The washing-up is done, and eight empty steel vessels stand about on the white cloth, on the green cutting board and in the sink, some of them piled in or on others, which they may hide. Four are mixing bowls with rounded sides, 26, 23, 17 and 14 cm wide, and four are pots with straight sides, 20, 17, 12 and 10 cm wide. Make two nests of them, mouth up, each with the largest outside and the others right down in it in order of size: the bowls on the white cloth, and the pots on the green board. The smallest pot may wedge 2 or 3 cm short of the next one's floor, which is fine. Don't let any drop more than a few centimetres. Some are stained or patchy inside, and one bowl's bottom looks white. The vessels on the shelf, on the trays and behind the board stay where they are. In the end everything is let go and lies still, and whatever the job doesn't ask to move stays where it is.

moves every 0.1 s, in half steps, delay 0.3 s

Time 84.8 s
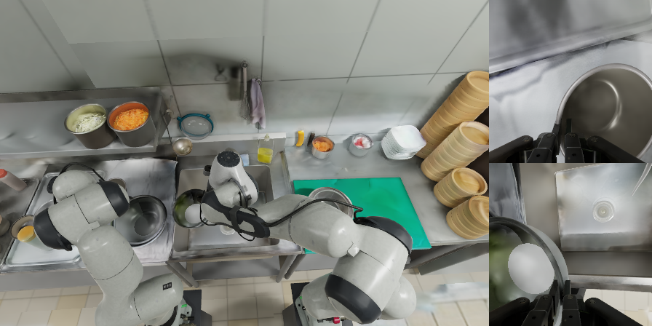C556 R458745356477597499597523501009e561643285 L328797390507595529520470593008e396660315

R287522521
R289534517500498502491
R293542517500496502491
R313564519
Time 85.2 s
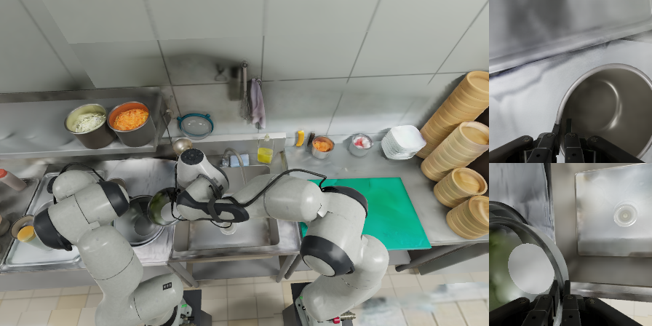C556 R430748359477597498597523503009e548652305 L328797390507595529520470593008e396660315

R329584519
R374586515
R412578511
R447540509506502503491
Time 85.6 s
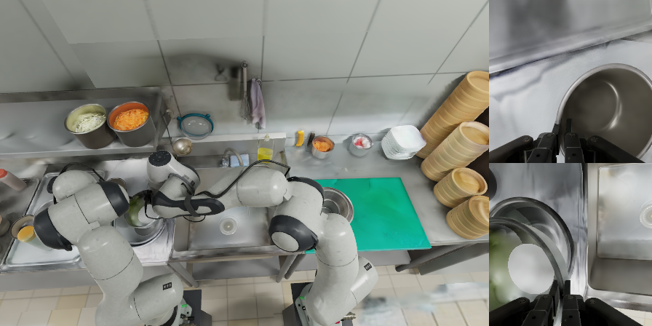C556 R406759361477597496597523505009e533667317 L328797390507595529520470593008e396660315

R467504507508502503491
R475478506510502505491
R480470500510502503491
R482474496510502503491
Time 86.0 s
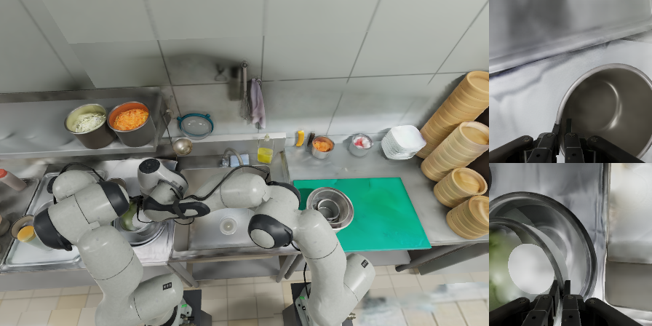C556 R400770362478597494597522505009e524677321 L328797390507595529520470593008e396660315

R485478492508502503491
R487482491506502503491
R493486493
R498490498
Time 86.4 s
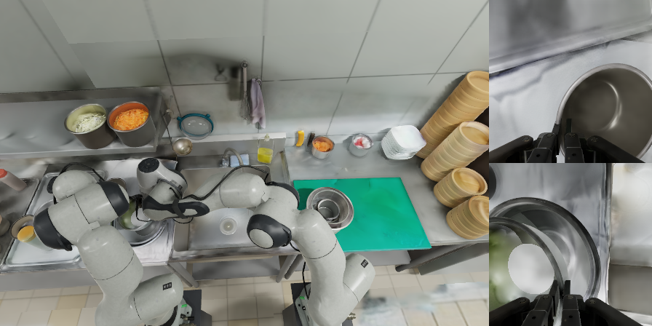C556 R399768363477597496597523505009e524678321 L328797390507595529520470593008e396660315

R502494500
R506498501
R506502499
R506504499
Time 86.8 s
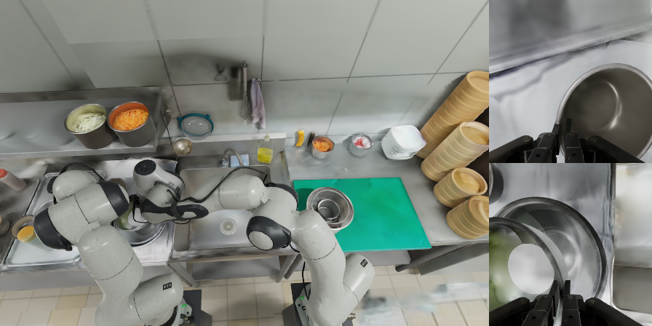C556 R397766362476597499597524505009e523677320 L328797390507595529520470593008e396660315

R506504499
R506502501
R504500500
hold
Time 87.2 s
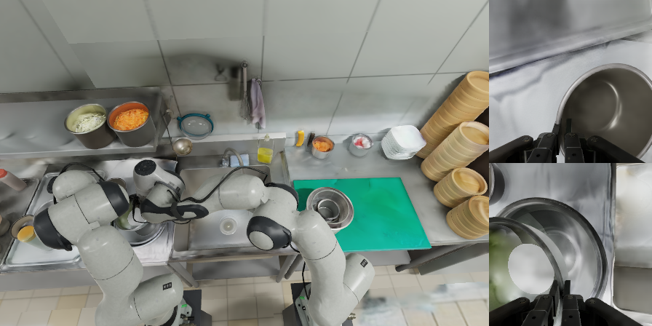C556 R397766362476597499597524505009e523677320 L328797390507595529520470593008e396660315

hold
hold
hold
hold
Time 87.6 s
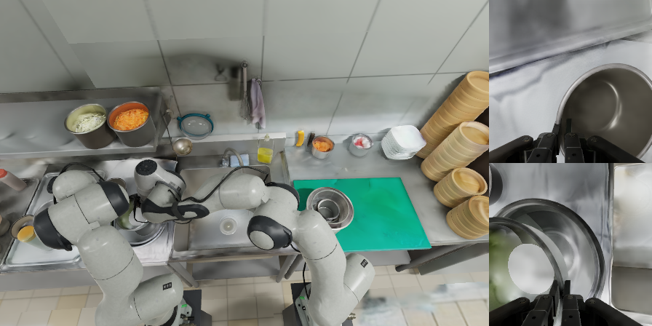C556 R398766362476597499597524505009e524677320 L328797390507595529520470593008e396660315

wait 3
R498520504
R497542506
R495564508
R491584509
R489596511
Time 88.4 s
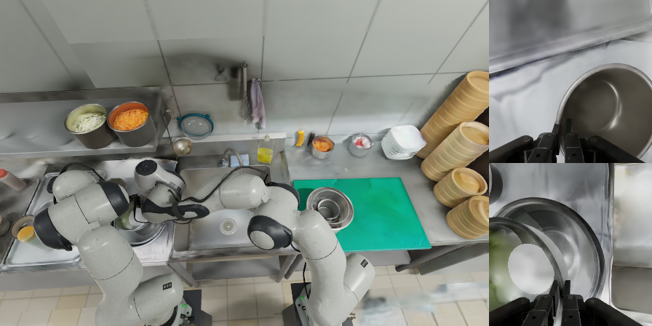C556 R398767362476597498597524505009e524677320 L328797390507595529520470593008e396660315

R485600511
R485590511
R483576508
R483560508
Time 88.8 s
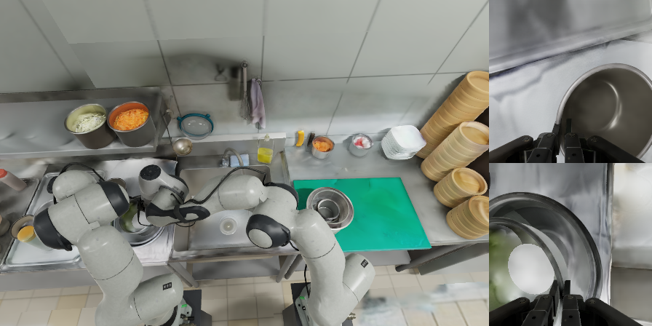C556 R399780362476597497597524504009e523680322 L328797390507595529520470593008e396660315

R483548506
R483532508
R485522509
R485516511 L500476500
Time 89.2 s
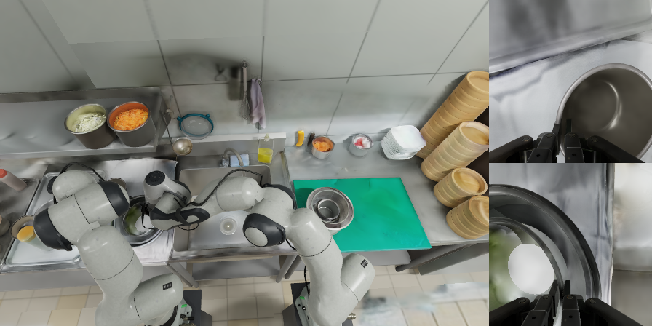C556 R399788362476597497597524504009e521684323 L328797390507595529520470593008e396660315

R485514511 L498452498
R485514511504498498514 L500406496
R485514511504498498511 L505362492500504500493
R491488509502498498511 L525332474500514500493
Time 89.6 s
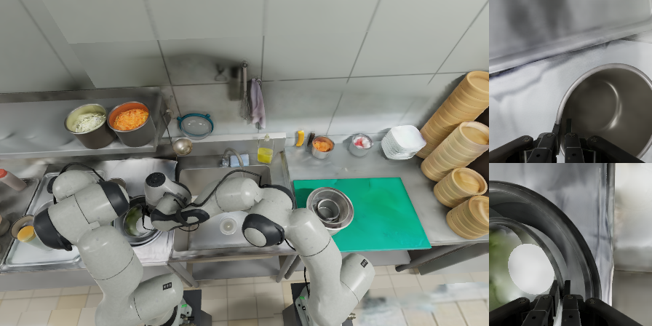C556 R398788362476597497597524504009e521685323 L328796390507595529520470593008e396659314

R499460506 L546320458500522500493
R530442505 L578346425498536502493
R560430502 L603380400496548502493
R615434497 L622426382496558502493
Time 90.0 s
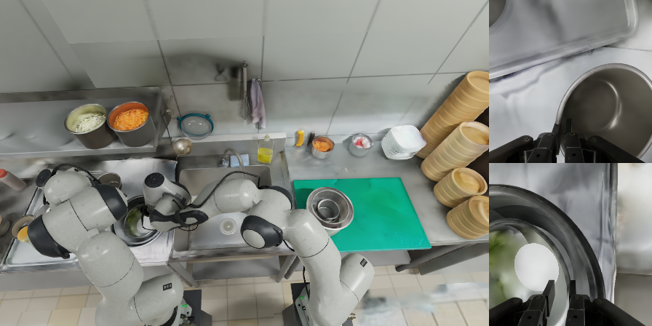C556 R397787363476597499597524504019e520684323 L327777390509595530524469592008e400653305

R662442492496498496500 L631458375496564502493
R698450486494496497512 L633484373498568504493
R721454482494496497512 L633498375498570504493
R729458477494496495521 L628508384499568506493
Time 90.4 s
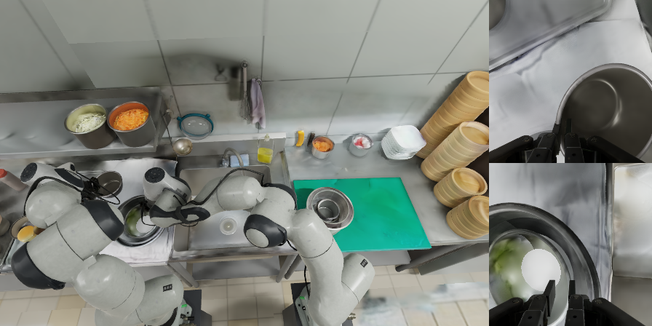C556 R403779367475597501597525504019e526677322 L339763377515596525546471584008e406644288

R732458475496498496510 L621514392499564506493
R726460472498498496518 L597522417502550504493
R722460474500498498509 L574526441504538504493
R720460476500498498517 L544516466504524504493
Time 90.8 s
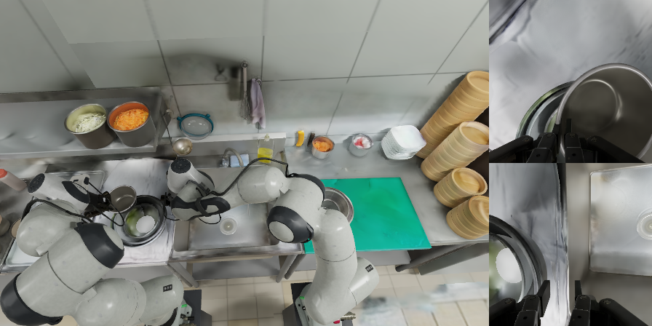C556 R430773369475597498597525504040e542661318 L356765360521596516571474565008e411641273

R717460478502500498509 L522508484503514506493
R715460481502500496518 L511498495503510506493
R713462479502500496511 L506492499503508506493
R705462476502500496518 L504490498501506506493
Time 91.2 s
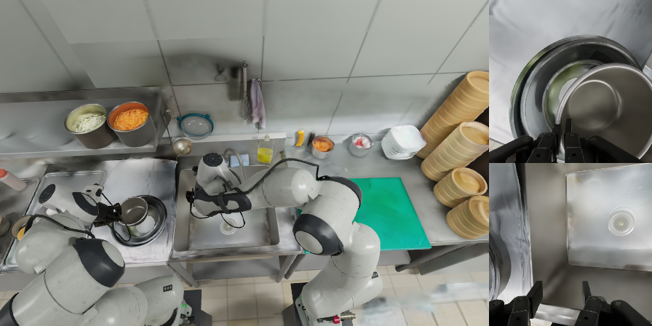C556 R462766370475597497597526505057e557647303 L364770353524596514579473555008e414640266

R699462480502500496510 L504490498501506506493
R665468478502500496520 L506490499502504504493
R631472477500500498512 L506492497
R581482474500500500512 L504496496
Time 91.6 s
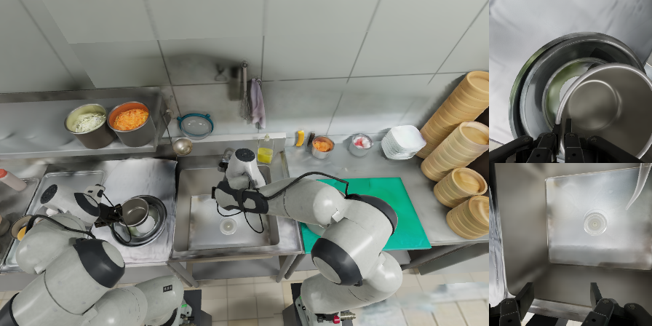C556 R486762371476597498597524505075e564642289 L364770353523597513581474553008e414640266

R545490472 L500498496
R525498474
R517500476
R514500477
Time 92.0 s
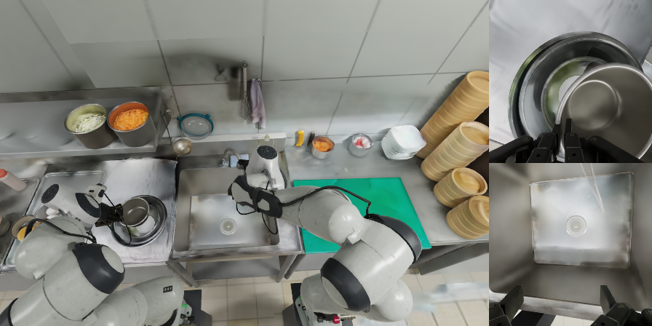C556 R500759371478597500597522504087e567641278 L365769353522597514582474552008e414640264

R514498477
R516496482
R515494487
R511494493
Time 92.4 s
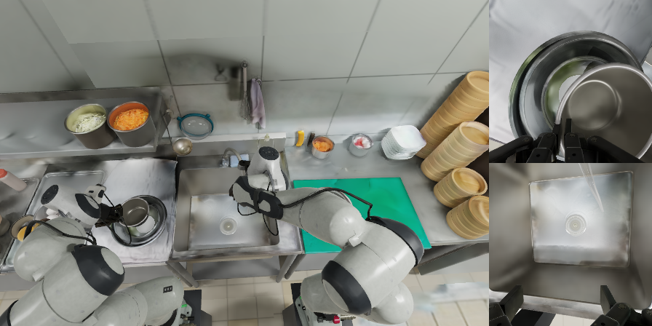C556 R501759370477597499597523505087e567640277 L365768353522597514581474552008e414640263

R504496496
hold
R496502502
R496504504
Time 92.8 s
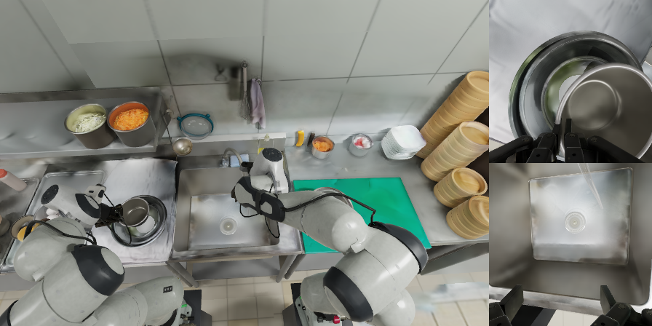C556 R503758368477597499597523505087e567640274 L365768353522597514581474552008e414640263

R496504504
R496504504
R496504504
R496504504
R496504504
R496504504
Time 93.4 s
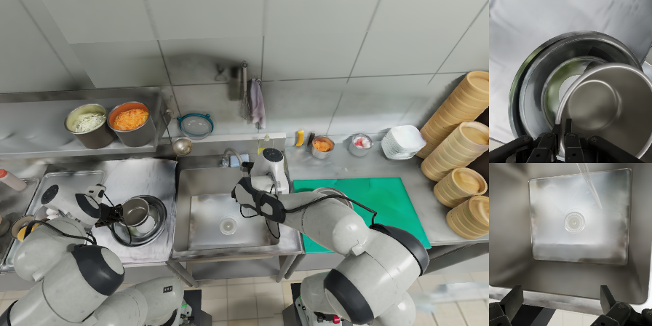C556 R503758368477597499597523505087e567641273 L365768353522597514581474552008e414640264

R496504504 L500528500502500500492
R496504504 L502552500504500498492
R496504504 L506580499506500497492
R496502504 L514600497507502495492
R496502504 L516602498507502495492
R495500506 L514594497
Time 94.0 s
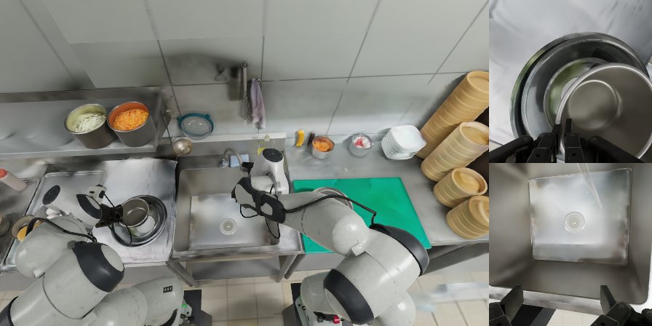C556 R503758368477597499597523505087e567641273 L364773353521597515581475553008e413641268

R496498504 L510574499
R498498504 L506556499
L504532498
L504512500
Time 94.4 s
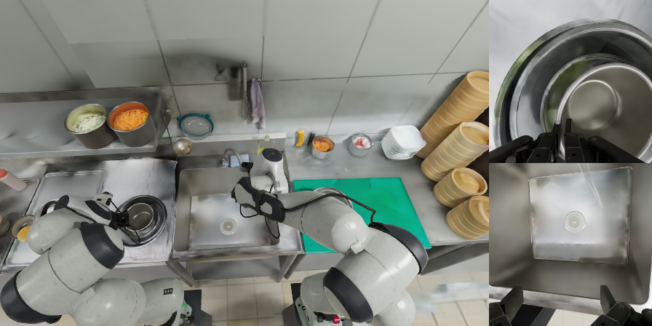C556 R502759368477597498597523505087e567640274 L366788353522596515581473552008e410642279

L502500504
L502496504506498499492
L502496504506498499514
L504496504506498499512
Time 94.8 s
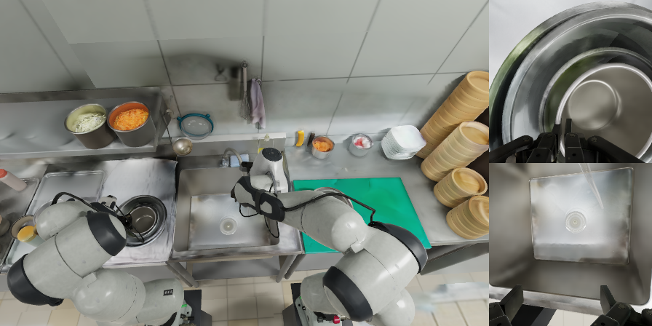C556 R502759368476597498597524505087e567640274 L366792352522596514581474552008e409642284

L506498503504500498512
L504498498
L499474494
L493450489
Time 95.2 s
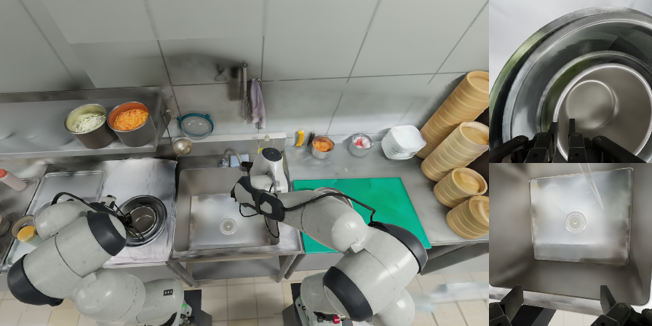C556 R502759368476597498597524505087e567640274 L366791353522596516581472552020e409642283

L491412485
L492380481
L488350477500498496528
L483334470500498498528
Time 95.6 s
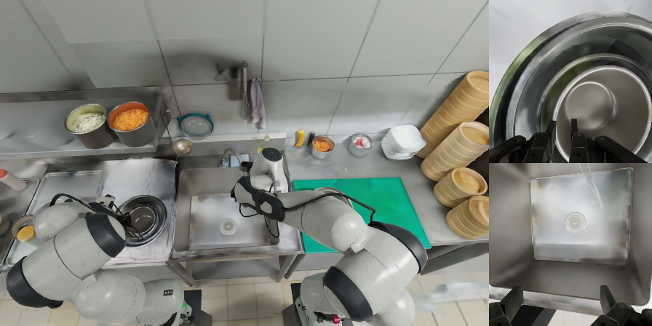C556 R502759368476597498597524505087e567640274 L365788353522596516582473551020e410642279

L481354466500496500540
L480382464498496502540
L487432467496498502540
L493468471492498503532
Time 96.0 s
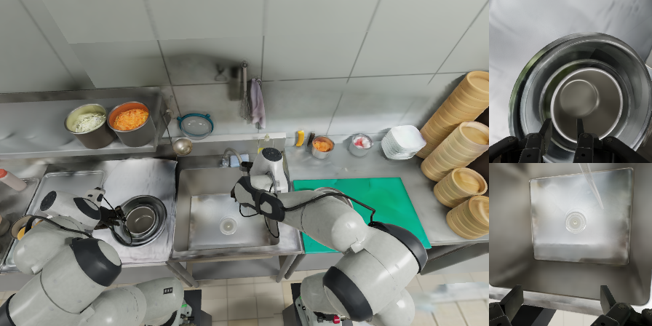C556 R502759368476597498597524505087e567640274 L363767353524595519581470550044e413641264

L494492475490498503520
L494500477487498505508
L494500479487498505500
L494500479487498505500
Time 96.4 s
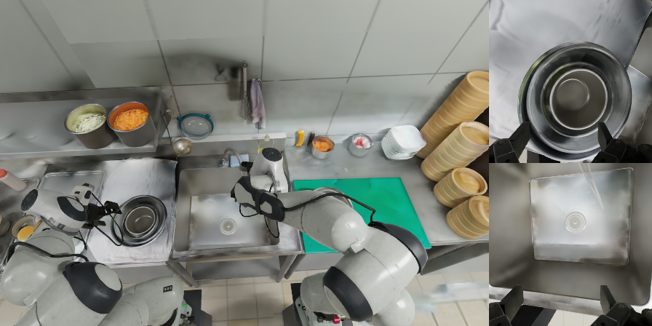C556 R502759368476597498597524505087e567640274 L362758351525594522581467549087e416641254

L494498483492498503500
L493496487494498501500
L493496493
L496496498
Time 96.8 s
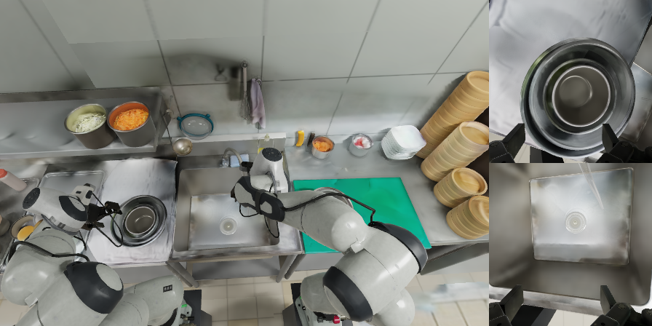C556 R502759368476597498597524505087e567640274 L362759349523596518581471551088e417641255

hold
hold
hold
hold
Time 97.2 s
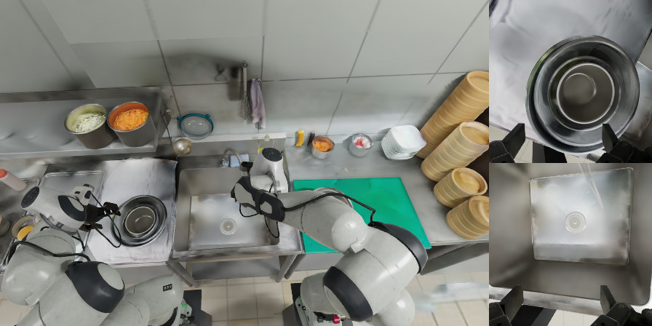C556 R502759368476597498597524505087e567640274 L361758348523596517581472552088e417641255

hold
hold
hold
hold
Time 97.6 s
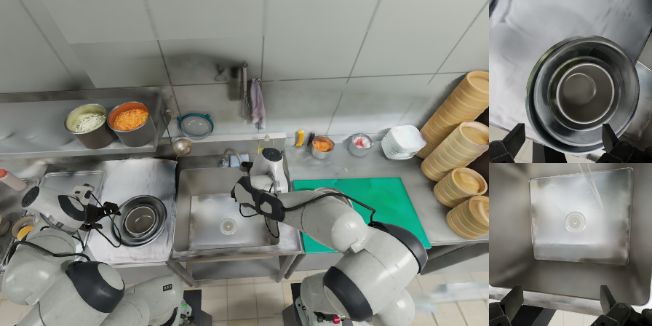C556 R502759368476597498597524505087e567640274 L361758348523596517581472552088e417641255

hold
hold
hold
hold
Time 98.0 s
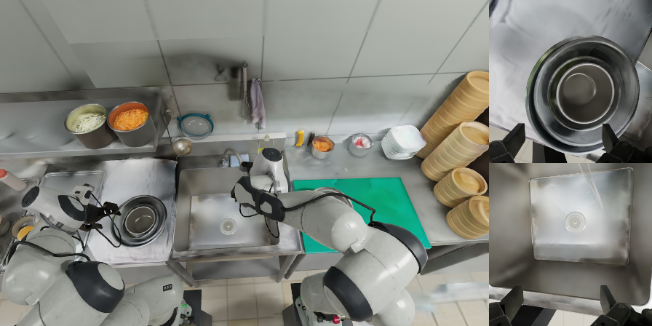C556 R502759368476597498597524505087e567640274 L361758348523596517581472552088e417641255

hold
hold
hold
hold
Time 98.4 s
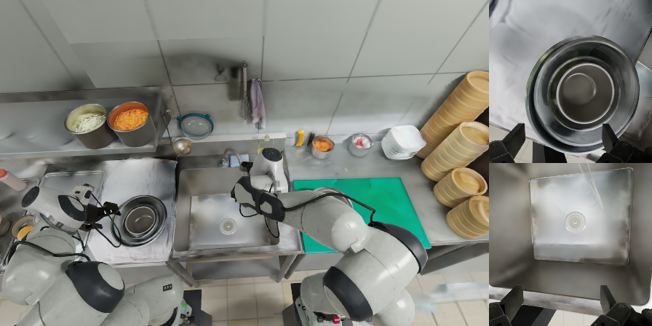C556 R502759368476597498597524505087e567640274 L361758348523596517581472552088e417641255

done
